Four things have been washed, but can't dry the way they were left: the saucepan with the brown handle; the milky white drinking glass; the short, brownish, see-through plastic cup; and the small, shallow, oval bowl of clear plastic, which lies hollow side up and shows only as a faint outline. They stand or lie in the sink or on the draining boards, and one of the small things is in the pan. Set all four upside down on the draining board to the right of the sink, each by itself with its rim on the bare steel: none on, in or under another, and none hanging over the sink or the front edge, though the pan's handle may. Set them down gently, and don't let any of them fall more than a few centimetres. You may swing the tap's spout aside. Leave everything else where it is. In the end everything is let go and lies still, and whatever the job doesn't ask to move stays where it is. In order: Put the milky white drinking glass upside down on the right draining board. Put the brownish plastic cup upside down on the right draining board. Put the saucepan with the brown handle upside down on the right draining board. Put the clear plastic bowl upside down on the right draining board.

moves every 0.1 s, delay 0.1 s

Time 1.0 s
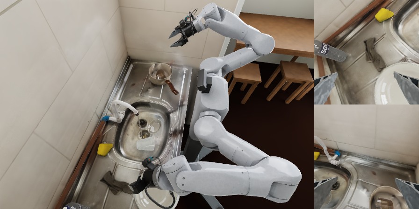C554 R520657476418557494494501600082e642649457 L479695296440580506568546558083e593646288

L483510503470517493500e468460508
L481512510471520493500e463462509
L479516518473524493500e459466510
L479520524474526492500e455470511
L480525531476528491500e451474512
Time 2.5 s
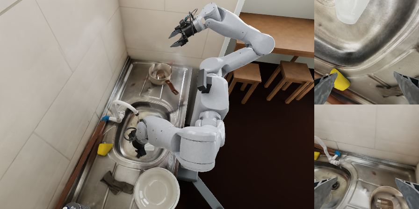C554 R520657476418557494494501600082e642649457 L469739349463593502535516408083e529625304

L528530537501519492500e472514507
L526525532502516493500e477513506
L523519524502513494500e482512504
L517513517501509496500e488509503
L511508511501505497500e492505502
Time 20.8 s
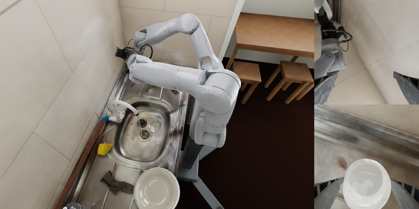C554 R459729500472596501489496599063e548636488 L463642441465531588415450484082e550606342

hold
R500507501
R500512500
R501515500
R501510499
R501507499e494497494
R501506499e494496492
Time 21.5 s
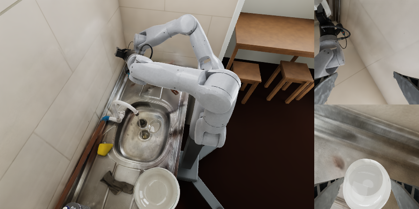C554 R459734500471596500490497599063e546637488 L463642441465531588415450484082e550606342

R502504500501499499521
R501502499500499500521
R500501499500500500517
R502501499
R502502499
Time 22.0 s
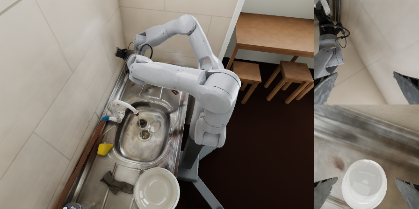C554 R459735500471596501489496599082e545636486 L463642441465532588415450484082e550606342

R502502499
R501501500
R502495500
R503489500
R503485500
R503485500
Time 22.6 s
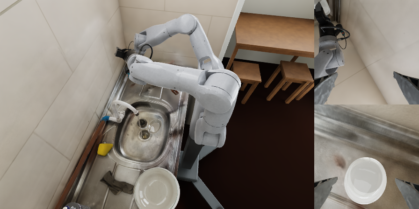C554 R460732500472596501489496599082e546635486 L463642441465532588415450484082e550606342

R502490500e501491492
R502490500e500490490
R503488501
R502485500
R503485500
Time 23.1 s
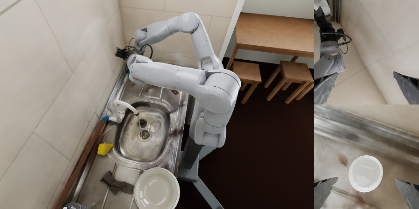C554 R461726500472596500490497599082e548631483 L463642441465532588415450484082e550606342

R502490500
R501496500e498494492
Re496496493
hold
hold
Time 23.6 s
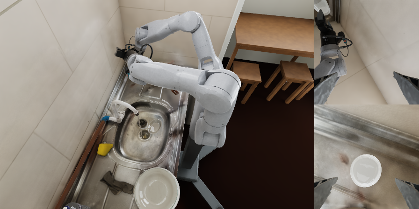C554 R462723500472596501490496599082e549629481 L463642441465532588415450484082e550606342

hold
R500500500501498500500e500499499
R500500501504495500500e500497496
R501501501508490501500e500493492
R504501501512484501500e500490488
R507500500514480499500e501487485
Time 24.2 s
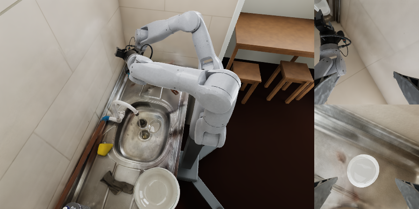C554 R462724501470595507475485596082e549626478 L463642441465532588415450484082e550606342

R510500499515477498500e501486481
R514500497515473497500e502484478
R521501494515470494500e504483476
R528502493514469492500e505483475
R535504492513469489500e506484474
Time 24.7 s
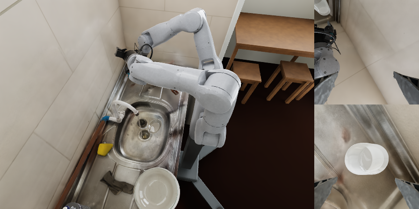C554 R471725499470594517431467564082e550619468 L463642441465532588415450484082e550606342

R542505493511469486500e506485473
R547505493509471485500e506486474
R551503496508474484500e507488475
R552502497506477483500e507490477
R548500500504482484500e506492480
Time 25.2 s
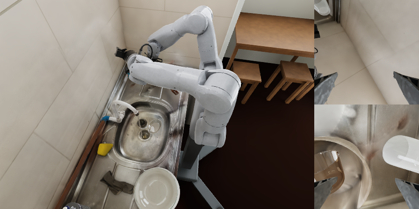C554 R495727495487597519402484515082e553613457 L463642441465532588415450484082e550606342

R542499501503486486500e505494483
R533499501503489489500e504496487
R520499501502494493500e502497492
R509499501501498497500e501499496
R503499501
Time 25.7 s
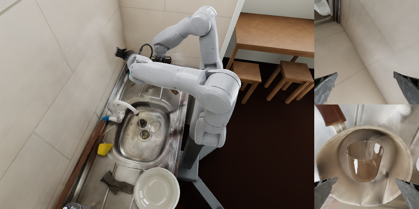C554 R508727495499598522400500498082e554611451 L463642441465532588415450484082e550606342

hold
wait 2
R499512502499501499500e491505507
R498540507498503499500e473516521
R500562510497505499500e460527531
R507556507497504497500e467526527
